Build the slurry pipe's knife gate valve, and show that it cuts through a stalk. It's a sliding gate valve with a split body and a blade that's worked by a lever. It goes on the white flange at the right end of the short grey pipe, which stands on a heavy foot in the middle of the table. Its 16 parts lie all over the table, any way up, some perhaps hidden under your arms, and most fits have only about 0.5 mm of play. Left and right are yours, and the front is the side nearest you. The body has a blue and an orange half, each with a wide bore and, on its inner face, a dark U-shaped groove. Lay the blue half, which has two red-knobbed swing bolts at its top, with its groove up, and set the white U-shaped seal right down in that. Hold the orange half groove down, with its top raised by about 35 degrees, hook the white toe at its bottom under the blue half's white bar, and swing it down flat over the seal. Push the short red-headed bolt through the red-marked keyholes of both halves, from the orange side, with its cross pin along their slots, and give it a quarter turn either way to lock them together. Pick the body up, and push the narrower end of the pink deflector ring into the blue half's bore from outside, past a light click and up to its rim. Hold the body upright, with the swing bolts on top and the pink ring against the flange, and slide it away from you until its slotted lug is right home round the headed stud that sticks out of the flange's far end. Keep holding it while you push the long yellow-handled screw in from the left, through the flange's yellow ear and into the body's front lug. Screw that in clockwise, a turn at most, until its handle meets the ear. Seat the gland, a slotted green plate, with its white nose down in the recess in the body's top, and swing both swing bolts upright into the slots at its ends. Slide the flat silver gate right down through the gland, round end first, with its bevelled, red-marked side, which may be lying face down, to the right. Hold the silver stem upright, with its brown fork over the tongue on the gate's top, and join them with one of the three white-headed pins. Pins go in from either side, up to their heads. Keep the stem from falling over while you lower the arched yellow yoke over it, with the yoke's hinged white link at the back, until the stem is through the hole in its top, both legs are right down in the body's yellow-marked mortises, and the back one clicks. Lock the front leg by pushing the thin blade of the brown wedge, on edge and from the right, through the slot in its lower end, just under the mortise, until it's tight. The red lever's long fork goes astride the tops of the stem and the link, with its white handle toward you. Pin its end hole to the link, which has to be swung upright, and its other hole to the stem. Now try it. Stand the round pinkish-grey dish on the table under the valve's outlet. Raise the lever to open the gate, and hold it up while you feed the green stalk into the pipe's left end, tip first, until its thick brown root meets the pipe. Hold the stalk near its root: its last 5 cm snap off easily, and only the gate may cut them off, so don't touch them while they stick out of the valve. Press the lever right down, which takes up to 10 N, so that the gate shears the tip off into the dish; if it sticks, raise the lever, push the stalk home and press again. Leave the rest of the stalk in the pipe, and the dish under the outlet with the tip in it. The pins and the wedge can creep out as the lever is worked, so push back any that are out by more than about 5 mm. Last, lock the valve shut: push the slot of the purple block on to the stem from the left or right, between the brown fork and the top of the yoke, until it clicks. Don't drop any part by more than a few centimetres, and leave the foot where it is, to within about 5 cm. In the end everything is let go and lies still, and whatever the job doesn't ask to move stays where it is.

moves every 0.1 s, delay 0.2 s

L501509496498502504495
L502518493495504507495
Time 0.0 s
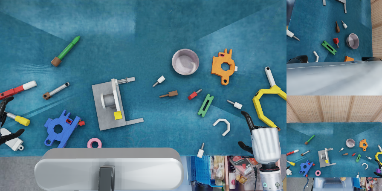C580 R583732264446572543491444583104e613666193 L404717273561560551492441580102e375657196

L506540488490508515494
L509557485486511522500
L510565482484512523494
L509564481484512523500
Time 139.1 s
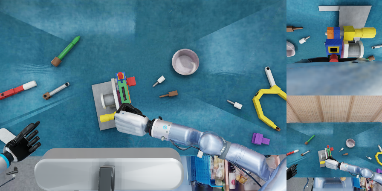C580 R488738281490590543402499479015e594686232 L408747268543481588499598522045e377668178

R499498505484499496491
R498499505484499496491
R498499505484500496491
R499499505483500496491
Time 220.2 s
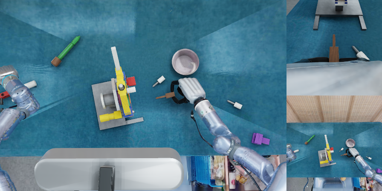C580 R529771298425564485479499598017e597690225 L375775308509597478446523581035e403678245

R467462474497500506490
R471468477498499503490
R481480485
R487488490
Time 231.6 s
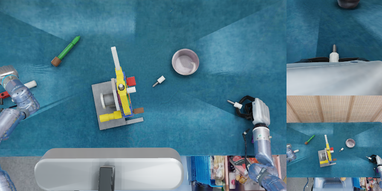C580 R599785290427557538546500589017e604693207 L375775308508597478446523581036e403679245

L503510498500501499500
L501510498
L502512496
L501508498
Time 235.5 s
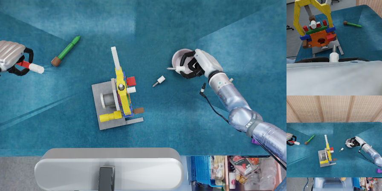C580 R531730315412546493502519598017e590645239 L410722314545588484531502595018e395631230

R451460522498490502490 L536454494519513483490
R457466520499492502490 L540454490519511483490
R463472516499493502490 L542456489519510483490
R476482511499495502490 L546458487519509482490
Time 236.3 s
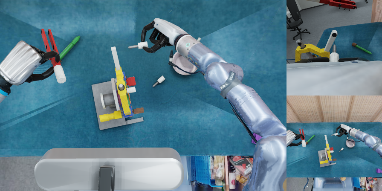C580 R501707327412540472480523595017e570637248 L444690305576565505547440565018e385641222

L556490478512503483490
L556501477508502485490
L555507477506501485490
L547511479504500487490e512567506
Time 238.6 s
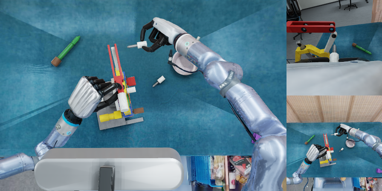C580 R501707327413540472480523595017e569637249 L486693288595528515519411542018e391687228

hold
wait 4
L500501500499500499490
L500503500
L500506500
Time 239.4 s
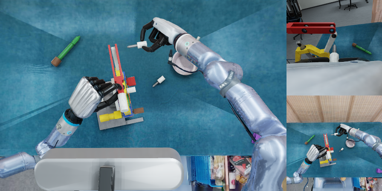C580 R501707327413540472480523595017e569637249 L486694288595527514519411541018e391689229

L500507500
L500507500
L500506500
L500506500
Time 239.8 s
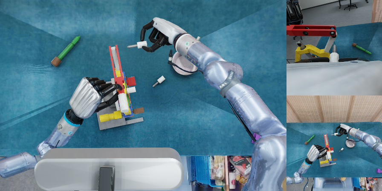C580 R501707327413540472480523595017e569637249 L486695288595526514518411541018e392690229

L500507500
L500507500
L500506500
L500506500
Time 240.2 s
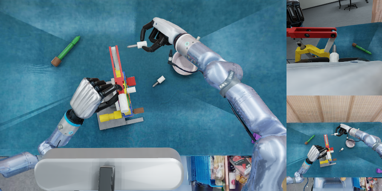C580 R501707327413540472480523595017e569637249 L486697288596526514518410541018e393691229

L500506500
L500500500500500500490
hold
hold
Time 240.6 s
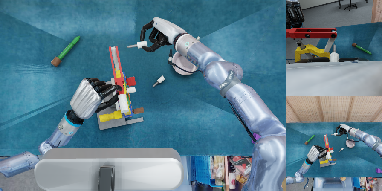C580 R501707327413540472480523595017e569637249 L486698288596525515518410540018e393692229

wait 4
L500503500
L500505500
L500505500
L500505500
L500506500
L500506500
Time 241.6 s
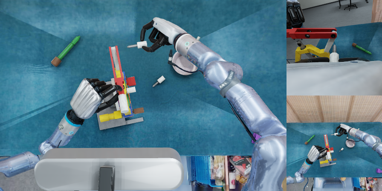C580 R501707327413540472480523595017e569637249 L486698288596525515518410539018e394692228

L500500500500500500490
hold
hold
hold
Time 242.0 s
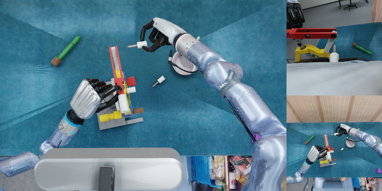C580 R501707327413540472480523595017e569637249 L486698288596525515517410539018e394693228

hold
L500502500
L500503500
L500503500
L500502500
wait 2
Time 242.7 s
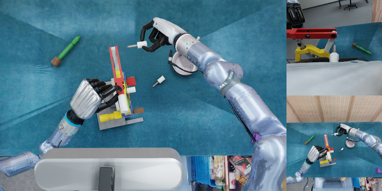C580 R501707327413540472480523595017e569637249 L486698288596525515517409539018e394693228

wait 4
L500499500
L500496500
L500493500
L500492500
L500490500
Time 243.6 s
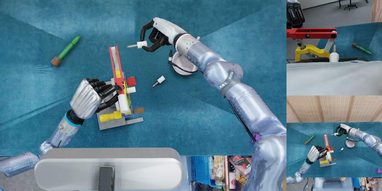C580 R501707327413540472480523595017e569637249 L486698288596525515517410540018e394692228

L500488500
L499489500
L499491499
L499492499
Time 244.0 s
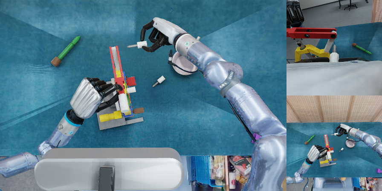C580 R501707327413540472480523595017e569637249 L486697288595526514518411541018e393691229

L499492499
L499492500
L499493500
L499495499
L500497499
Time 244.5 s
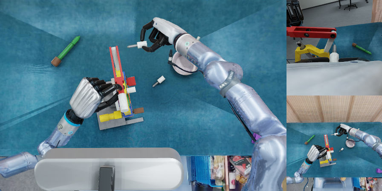C580 R501707327413540472480523595017e569637249 L486696288596526514518410541018e393690229

L500498500
hold
hold
hold
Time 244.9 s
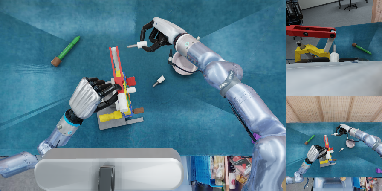C580 R501707327413540472480523595017e569637249 L486695288596525515518410540018e393691229

L500499500502500500490
L501498500504499500490
L501498500505499500490
L501498499505499500490
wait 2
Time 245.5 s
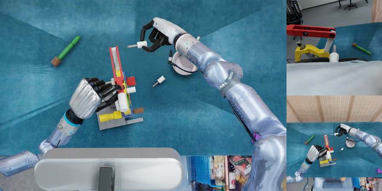C580 R501707327413540472480523595017e569637249 L486694288595525517518408535018e393691229

hold
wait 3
L500500500502500501490
L500500500504500501490
L500500500504499501490
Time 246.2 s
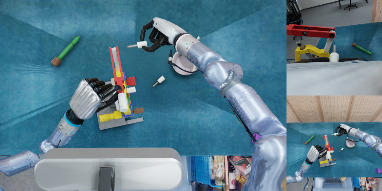C580 R501707327413540472480523595017e569637249 L486694288595525518518407533018e394692229

L500500500504499501490
L500499501503499501490
hold
hold
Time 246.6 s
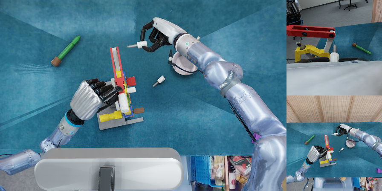C580 R501707327413540472480523595017e569637249 L487695288595525520519406529018e395693229

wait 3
L499499501502500500490
L499499501504500500490
L499499500505499500490
L500498500505499500490
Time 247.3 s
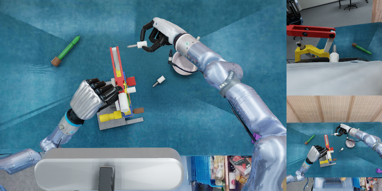C580 R501707327413540472480523595017e569637249 L487695288595525520520406527018e395693230

L499498500503500500490
L499498500
L499498500
L499498500
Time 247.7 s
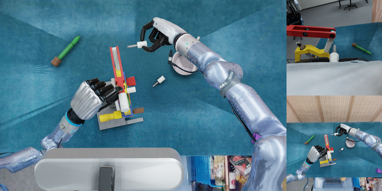C580 R501707327413540472480523595017e569637249 L487695288594525522520405523018e396694230

L499498499
L500498499
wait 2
L500500500502500500490
L500503500503500500490
L500504500503499500490
L500506500503499501490
L500507500503500501490
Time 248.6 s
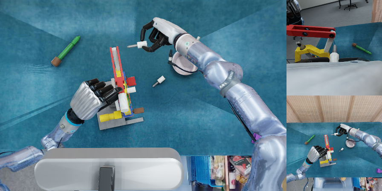C580 R501707327413540472480523595017e569637249 L486695288594524523520404520018e397695231

L500507501503500501490
L501508501
L501509501
L501508501
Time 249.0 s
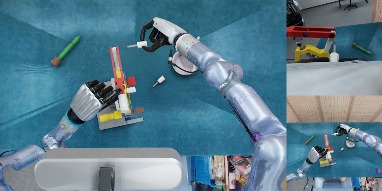C580 R501707327413540472480523595017e569637249 L486696288594524524520403515018e399697231

L500500500500500500490
L500500500
hold
L500504501
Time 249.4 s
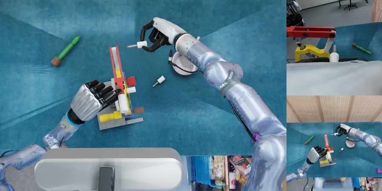C580 R501707327413540472480523595017e569637249 L486696288594522525519403514018e400697231

L502508501
L502508502
L502507502
L501506501
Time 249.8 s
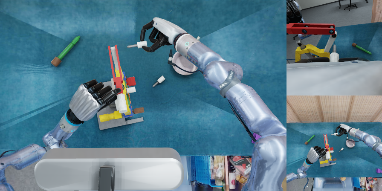C580 R501707327413540472480523595017e569637249 L486695288594521525519403513018e400697231

L501506500
L501506499
L501506499
L501507499
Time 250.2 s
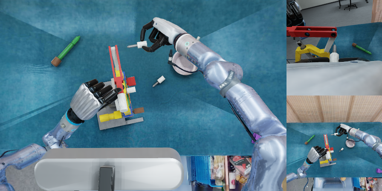C580 R501707327413540472480523595017e569637249 L486697289594523525520403514018e400698231

L501508499
L501508500
L501508500
L501508500
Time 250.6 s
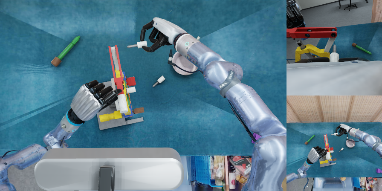C580 R501707327413540472480523595017e569637249 L486698288594522525519403513018e401699231

L501508500
L500507501
L500505501
L500504501
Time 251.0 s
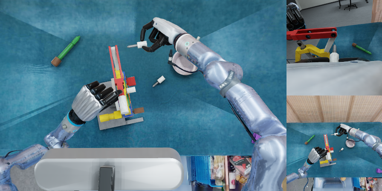C580 R501707327413540472480523595017e569637249 L486700288594522525520403513018e402700231

L500500500500500500490
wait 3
L500501500500500499490
L500501500500500497490
L500500500501499496490
